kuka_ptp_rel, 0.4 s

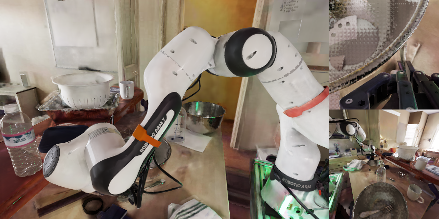R joints 23 44 15 -93 -31 93 -4, 472 216 16, -26 -64 -72, -84 52 -15, 9. Camera 211 644 528, 35 -86 -38, -92 -39 3

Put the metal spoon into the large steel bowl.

PTP_REL {A1 2.70, A2 -0.44, A3 0.05, A4 4.91, A5 1.58, A6 -5.25, A7 6.06}
GRIP(0.0)
